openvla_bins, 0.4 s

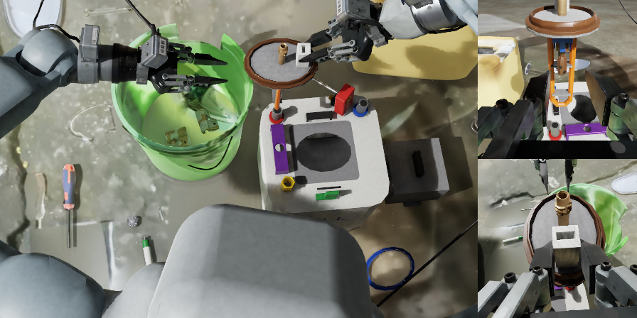R 110 -178 1005, -77 21 61, 0 -95 33, 22. L -32 -155 1061, 98 5 18, 1 95 -32, 32. Camera 1450, 0 -32 -95

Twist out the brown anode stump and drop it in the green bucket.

128 128 128 128 128 128 0 128 128 128 128 128 128 81
